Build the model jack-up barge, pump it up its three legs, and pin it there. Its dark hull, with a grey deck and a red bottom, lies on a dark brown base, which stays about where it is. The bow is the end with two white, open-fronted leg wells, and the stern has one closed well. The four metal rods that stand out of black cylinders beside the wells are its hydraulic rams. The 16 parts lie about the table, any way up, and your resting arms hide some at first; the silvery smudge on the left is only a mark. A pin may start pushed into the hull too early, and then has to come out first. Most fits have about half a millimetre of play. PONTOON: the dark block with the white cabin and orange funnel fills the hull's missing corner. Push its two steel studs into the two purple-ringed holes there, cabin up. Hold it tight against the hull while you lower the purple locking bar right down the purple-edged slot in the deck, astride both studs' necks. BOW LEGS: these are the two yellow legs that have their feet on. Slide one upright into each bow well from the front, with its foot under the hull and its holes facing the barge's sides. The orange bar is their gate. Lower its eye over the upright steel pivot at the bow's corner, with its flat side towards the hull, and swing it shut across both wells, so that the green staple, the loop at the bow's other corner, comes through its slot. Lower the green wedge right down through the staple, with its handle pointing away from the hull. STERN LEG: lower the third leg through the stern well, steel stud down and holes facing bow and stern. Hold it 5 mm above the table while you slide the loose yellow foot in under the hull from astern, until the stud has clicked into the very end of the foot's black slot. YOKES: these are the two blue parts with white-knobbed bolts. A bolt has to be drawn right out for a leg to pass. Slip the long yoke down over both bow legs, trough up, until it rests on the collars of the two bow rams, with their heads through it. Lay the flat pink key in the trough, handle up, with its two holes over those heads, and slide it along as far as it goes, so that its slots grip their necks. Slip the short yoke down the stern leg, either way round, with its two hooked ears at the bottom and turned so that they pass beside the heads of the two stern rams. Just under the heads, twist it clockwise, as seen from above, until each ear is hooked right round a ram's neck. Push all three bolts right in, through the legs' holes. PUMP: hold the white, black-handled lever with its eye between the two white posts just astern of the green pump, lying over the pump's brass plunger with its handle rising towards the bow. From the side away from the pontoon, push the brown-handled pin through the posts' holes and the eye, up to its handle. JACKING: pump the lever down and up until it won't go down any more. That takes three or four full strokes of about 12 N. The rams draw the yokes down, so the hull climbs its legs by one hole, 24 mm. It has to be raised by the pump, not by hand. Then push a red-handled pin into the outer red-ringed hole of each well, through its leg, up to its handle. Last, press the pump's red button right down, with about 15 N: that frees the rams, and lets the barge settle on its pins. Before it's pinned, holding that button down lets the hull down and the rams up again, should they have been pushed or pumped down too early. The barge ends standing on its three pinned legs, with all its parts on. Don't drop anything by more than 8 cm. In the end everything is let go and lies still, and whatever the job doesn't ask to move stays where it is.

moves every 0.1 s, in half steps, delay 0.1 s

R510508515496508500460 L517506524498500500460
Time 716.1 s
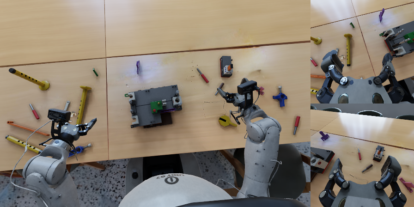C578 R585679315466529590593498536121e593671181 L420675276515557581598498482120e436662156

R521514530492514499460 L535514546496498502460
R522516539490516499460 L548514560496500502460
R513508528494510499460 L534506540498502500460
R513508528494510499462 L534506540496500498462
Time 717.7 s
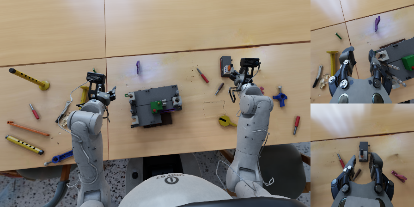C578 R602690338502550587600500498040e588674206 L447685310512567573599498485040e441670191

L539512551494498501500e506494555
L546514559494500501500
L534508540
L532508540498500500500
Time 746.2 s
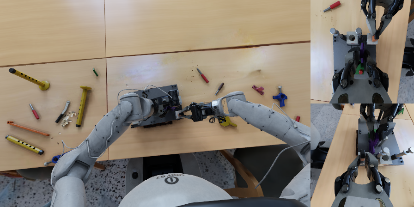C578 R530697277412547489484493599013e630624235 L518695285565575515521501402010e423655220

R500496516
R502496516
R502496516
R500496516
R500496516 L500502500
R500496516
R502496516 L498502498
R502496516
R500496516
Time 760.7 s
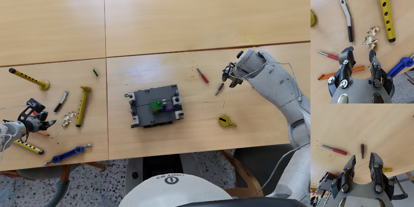C578 R597707325505600508582500443041e619619249 L364710274524589539586499449043e385594213

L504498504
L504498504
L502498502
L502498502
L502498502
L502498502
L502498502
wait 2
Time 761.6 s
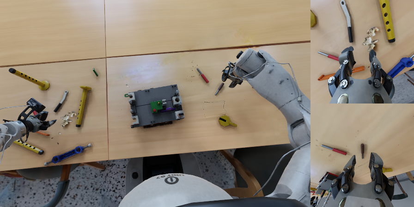C578 R597707325505600507582500443041e619619250 L364709275525589539586499449043e386594213

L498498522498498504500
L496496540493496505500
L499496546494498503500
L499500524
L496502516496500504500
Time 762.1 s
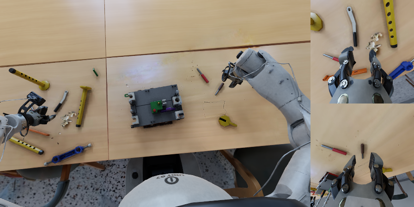C578 R597707325505600508582500443041e619619250 L363708281522590537587499451043e388594218

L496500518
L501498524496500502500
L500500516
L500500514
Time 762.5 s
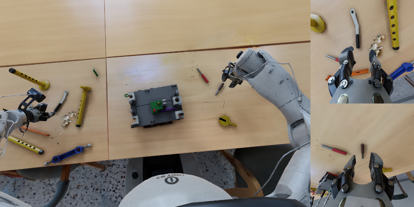C578 R597707325505600508582500443041e619619250 L362708285520591535588499452043e390596221

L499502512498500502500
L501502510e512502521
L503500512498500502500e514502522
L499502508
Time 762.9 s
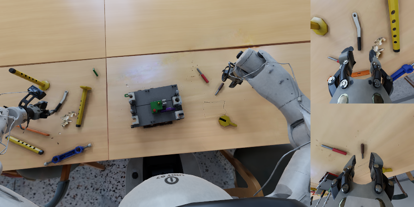C578 R597707325505600508582500443041e619619250 L362708288519592535588499452043e391597224

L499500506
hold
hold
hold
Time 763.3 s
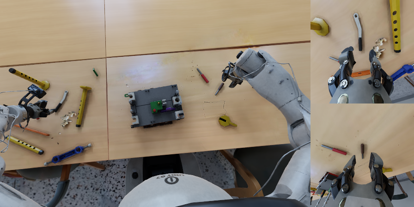C578 R597707325505600508582500443041e619619250 L362708288519592534588500452043e392598226

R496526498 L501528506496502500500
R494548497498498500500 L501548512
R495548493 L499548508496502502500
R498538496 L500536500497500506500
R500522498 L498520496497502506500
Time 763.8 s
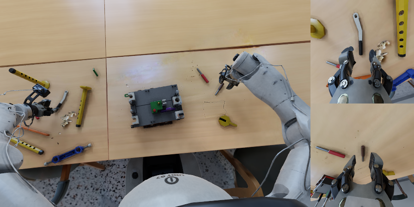C578 R596714324505600507582500443041e617622251 L362715291518593533588500452043e396605230

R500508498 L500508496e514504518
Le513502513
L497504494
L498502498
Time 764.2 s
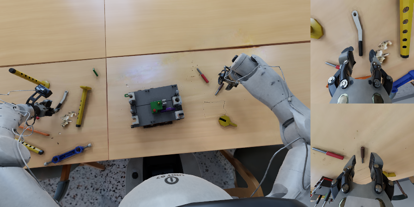C578 R596716324505600506582500443041e616623251 L362716291517593532588501452043e398605233

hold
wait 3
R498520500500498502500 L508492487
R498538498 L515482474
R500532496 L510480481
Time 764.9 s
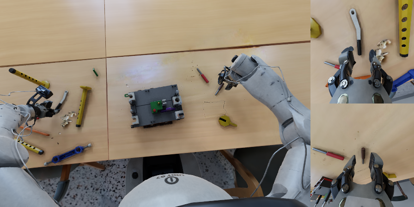C578 R596718324504600507583501444041e615624251 L363716289517593531587501451043e398603233

R498522498 L510480485
R498518502 L510482483
R500520500 L510482481
R500512500 L505488491
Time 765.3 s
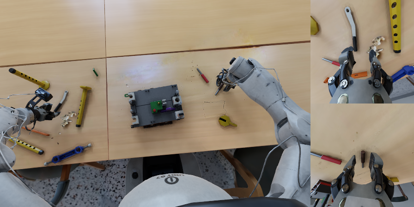C578 R596723324504600507583501444041e614627251 L366713285517593531587500451043e396595231

R500504502500500502460 L505490492e488482483
R498500502500500502460 L505490491e488482481
R500500500500502500471 L507490493
R498500500500500500489 L505490494
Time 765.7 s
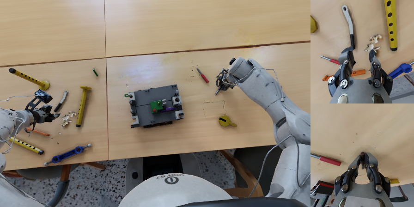C578 R596724324503600507583501444012e613627251 L367711283517593532587500451043e395592229

R498500500500500500489 L503492490
R498500500500500500489 L503492490
Re497488506 L503492492
Re497488506 L501494494
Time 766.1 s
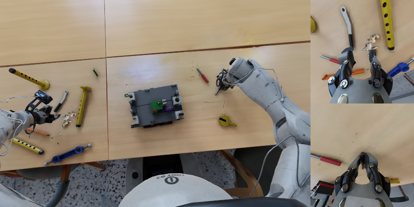C578 R596724324503600507582501443012e613627251 L368710281517593532587500451043e394589228

L498498498
hold
hold
hold
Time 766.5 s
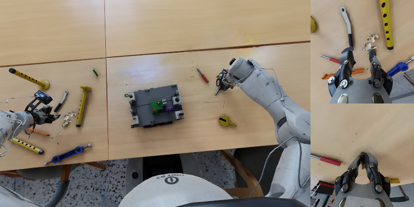C578 R596724324503600507583501444012e613626252 L368709281517593532587500451043e394588227

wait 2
L494498495e497496494
L488490485498496502500e488492481
L477482471496492502500e476484459
L476474463496492500500e468482440
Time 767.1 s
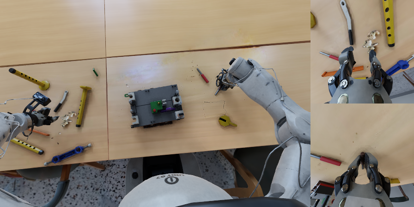C578 R596724324503600507583501444012e613626252 L366709278515594530588501453043e392587224

L477472453496490498500e462486421
L485472452497490494500e460494407
L497474453497492492500e461506395
L508478463501496494500e466522390
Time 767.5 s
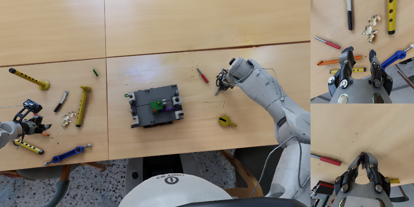C578 R596724324503600507583501444012e613626252 L361704266514596525591497458043e385586208

L523482476503498492500e474540390
L535486492505502492500e481560397
L541488509509504495500e492576411
L546488523511506495500e500586426
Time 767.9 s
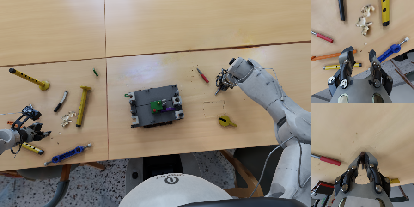C578 R596724324503600507583501444012e613626252 L364703259517596524591495458043e380595188

L543486529510506497500e508588447
L545484545512508499500e514590465
L541480551514508502500e516584480
L533480548512506501500e517570490
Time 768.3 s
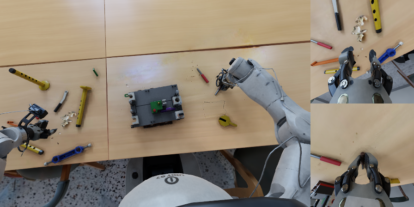C578 R596724324503600507583501444012e613626252 L371702263517595527589497454043e382612177

L524482539510504501500e514552498
L515486526508502501500e510532501
L509490513e504514500
L503494506
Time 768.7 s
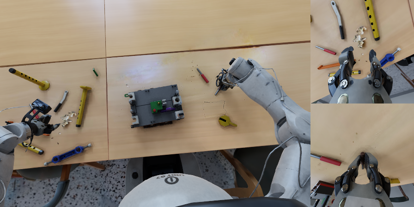C578 R596724324503600507583501444012e613626252 L375700268517593532588501452043e384621176

L502496504
L502498502
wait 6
L485512523
L469526545498502500500
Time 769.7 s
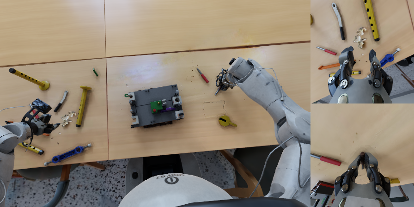C578 R596724324503600507583501444012e613626252 L374700269517593532587501452043e385623177

L467524545
L468522549
L466524549e513526566
L473522547e513516568
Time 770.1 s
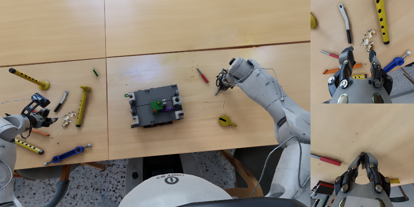C578 R596724324503600507583501444012e613626252 L368705277517594531587500450043e386629188

L481510528
L487510523
L484512520
L487510523500500498500e506494541
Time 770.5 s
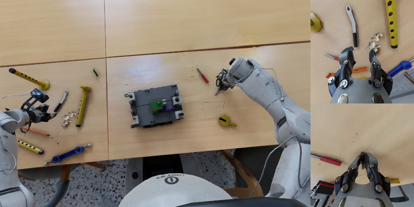C578 R596724324503600507583501444012e613626252 L364709283517594531587501451043e388631197

L488508521e502488536
L487506513
L489504511
L493506509
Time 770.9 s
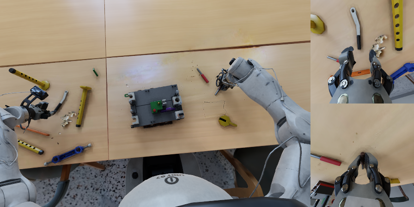C578 R596724324503600507583501444012e613626252 L362710287518593531587500451043e389630203

L491504509
L491504507e497478524
L489502507
L486502502
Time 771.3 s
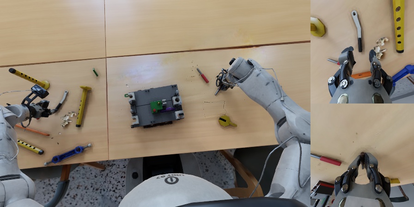C578 R596724324503600507583501444012e613626252 L361711289518593531587499450043e389628206

L494500501e499488512
Le497490508
L492498497
L494498499
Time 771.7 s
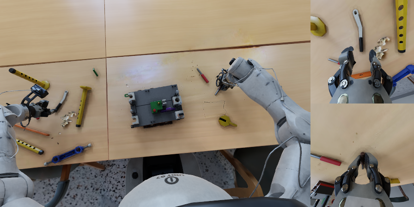C578 R596724324503600507583501444012e613626252 L361712289518593531587499450043e389626208

L496498500
L496500498
L496500498
L494500497
L494500497
L496500498
hold
L496498498
L494500497
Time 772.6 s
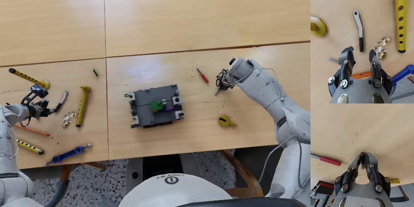C578 R596724324503600507583501444012e613626252 L361712289518593531587500450043e389626208

L494500497
L496500498
hold
hold
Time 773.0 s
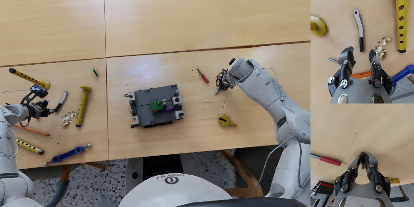C578 R596724324503600507583501444012e613626252 L361712289518593531587500450043e389626208

L496500498
L496500498
L496500498
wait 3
L498522500498500500500
L498538502
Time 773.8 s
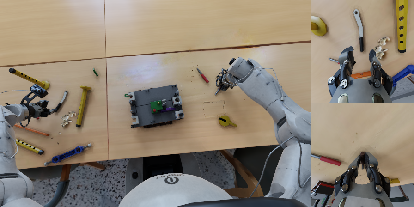C578 R596724324503600507583501444012e613626252 L360712289517594531587500451043e389626208

L506536505
L504528504
L504524504
L506520505
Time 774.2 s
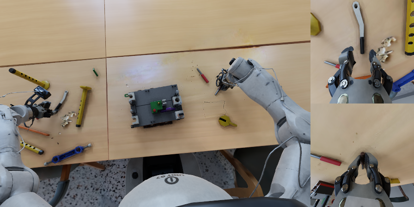C578 R596724324503600507583501444012e613626252 L360719289518594530587500451043e392628213

L504514504
L504512504
L504510504
L506510505
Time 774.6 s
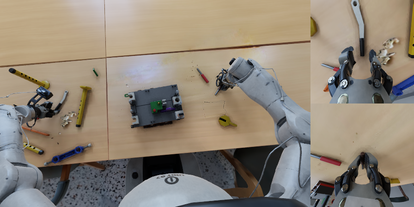C578 R596724324503600507583501444012e613626252 L360722289518594530587500451043e394629216

L506510505
L506512505
L504508504
L504504502498500500460
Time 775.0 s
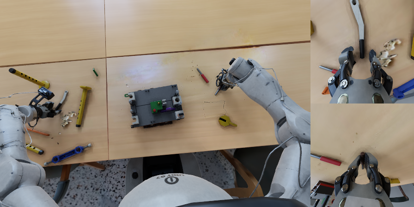C578 R596724324503600507583501444012e613626252 L360724290517594530587500451043e395629218

L504498502498500500460
L504498502500502500470
L504498504500502500488
L502500502500500500488
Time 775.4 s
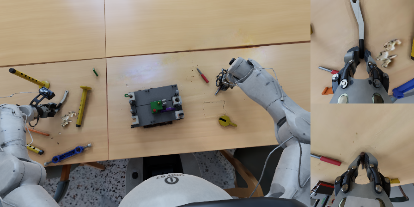C578 R596724324503600507583501444012e613626252 L360725290517594529587499451014e396629219

L502498504500500498488
L504498504
L502498502
L504500502
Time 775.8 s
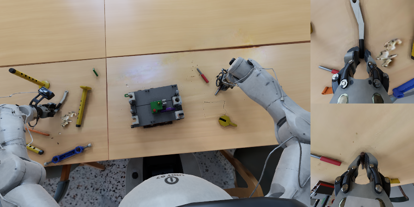C578 R596724324503600507583501444012e613626252 L360725289517594529587499451014e396628220

L504500504
L504498504
L506498505
L506498505
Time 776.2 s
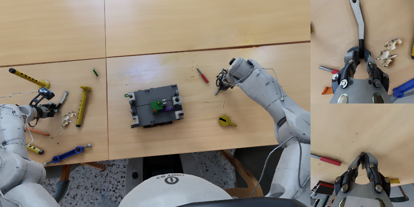C578 R596724324503600507583501444012e613626252 L360725289517594529587499451014e396628220

L504498504
L504498504
L504498504e499504494
L506498505e499506494
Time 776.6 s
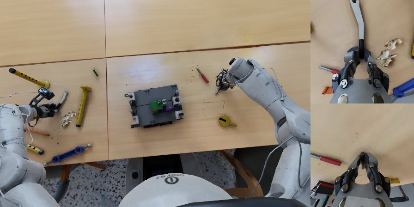C578 R596724324503600507583501444012e613626252 L360725289517594529587499451014e396628221

L506498505e499506494
L506498505e499506494
L504500502e499506492
Le497506492
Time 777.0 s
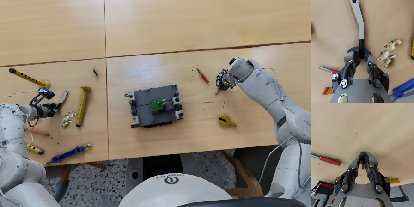C578 R596724324503600507583501444012e613626252 L360724290518594529587499451014e396628221

hold
hold
hold
hold
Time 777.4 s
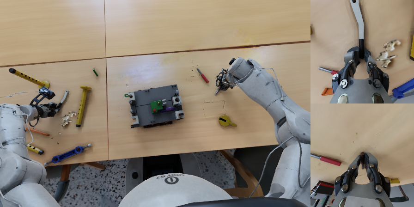C578 R596724324503600507583501444012e613626252 L361725290518594529587499451014e396628220

hold
hold
hold
hold
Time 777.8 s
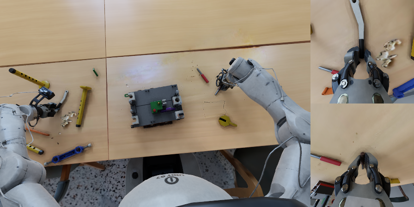C578 R596724324503600507583501444012e613626252 L360725290518594529587499451014e396628220

L502470502
L504440504
L498422504
L512430517505506507490
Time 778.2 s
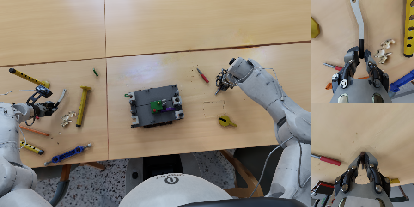C578 R596724324503600507583501444012e613626252 L361717290518594529587498451014e391624215

L520436534509510511490
L530440540509512511490
L528440541511510513490
L527442543511512513490
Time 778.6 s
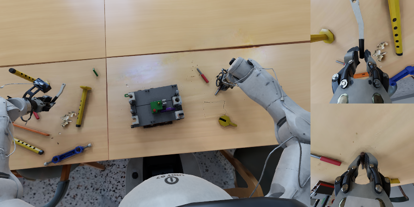C578 R596724324503600507583501444012e613626252 L365705296513594532584507446014e387617209

L529442544511512513490
L517462528507506507490
Re497488506 L517462526505506507490
Re497488508 L519454532507508511490
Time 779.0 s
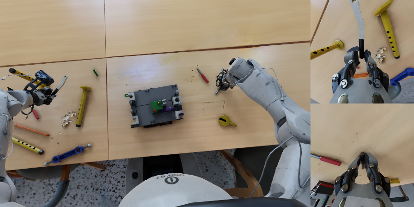C578 R596724324503600507583501444012e613626252 L370696303509593537579516441014e385614208

L527440545511512513490
L515460528507508509490
R500454500 L524450537509508511490
R498410500 L532432552512512517490
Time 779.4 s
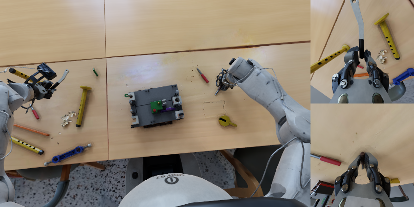C578 R596723323504600506583501444012e613623252 L374688310505591541574524437014e385613209

R489400507502494502490 L548430554514516516490
R481416506502486504490 L548448540513514513490
R478426502500484504490 L545460531509512513490
R488454503502492502490 L530474519505506507490
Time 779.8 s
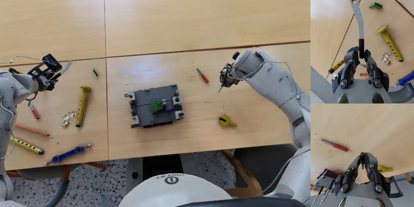C578 R593706323501600506586502449012e618615251 L382677318499588547565537433014e385611210

R486454502502492504490 L534480516509508509490
R482444498500488504490 L543482513511512513490
R475426505502484504490 L559482513510516515490
R484454502502490502490 L536490506507508511490
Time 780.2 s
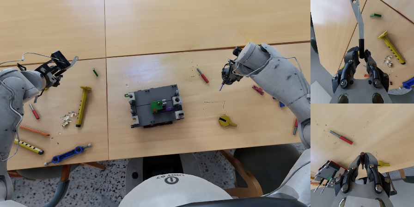C578 R589695323498600506589505456012e620609251 L390672322496584553556546431014e385611211

R484456502502490504490 L542496501507508511490
R476446497500486504490 L554498500510512515490
R470430503500484504490 L573500498510516515490
R464440502500484504490 L571502496510516517490
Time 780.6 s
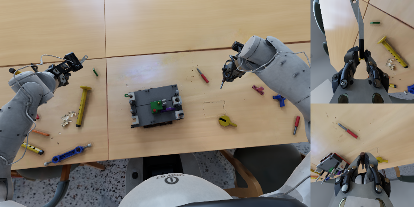C578 R584685323494600505593507464012e620604251 L400671323493580560546556431014e385611210

R458450501502484504490 L573502496512516517490
R454456501501484506490 L579504497512516515490
R446466500499484506490 L579504497510516515490
R440474499499484506490e476476515 L579504497510516517490
